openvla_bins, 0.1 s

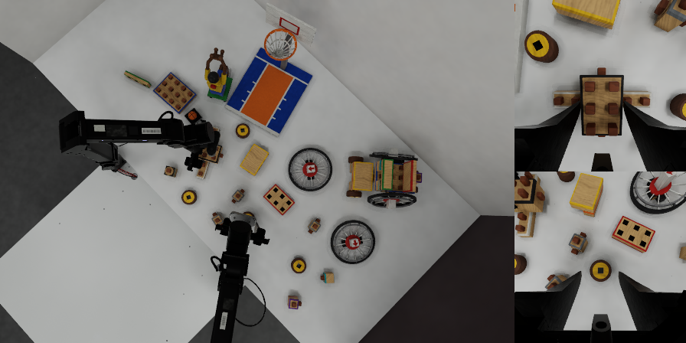R -37 169 1151, 13 -37 92, 96 29 -2, 64. L -180 -72 1202, 25 18 95, -27 96 -11, 69. Camera 1233, 0 -11 -99

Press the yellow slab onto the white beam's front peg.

131 110 116 119 124 132 189 126 125 114 129 128 129 198
